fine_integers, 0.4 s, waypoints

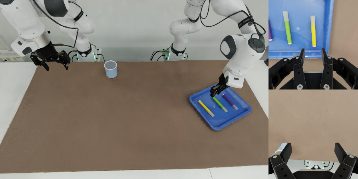R 535 -370 331, -7 2 -100, 4 -100 -2, 88. L 581 461 159, 0 -3 -100, 42 -91 2, 43. Camera 1051 -32 875, -58 3 -81, 4 100 2
53540,-37023,33066,-31160,-567,1148,8760,58135,46093,15861,30440,6652,-84,4259

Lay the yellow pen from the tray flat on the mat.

53540,-37022,33067,-31160,-567,1148,8760,58839,46114,1482,30516,7577,-30,4201
